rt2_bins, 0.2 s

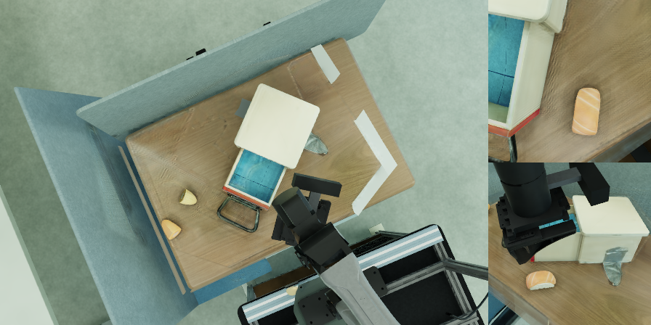R 191 49 107, 28 -4 -96, -59 -80 -14, 50. Camera 260 123 1293, 9 -4 -100, -42 -91 0

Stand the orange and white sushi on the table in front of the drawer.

0 129 127 127 128 128 128 80
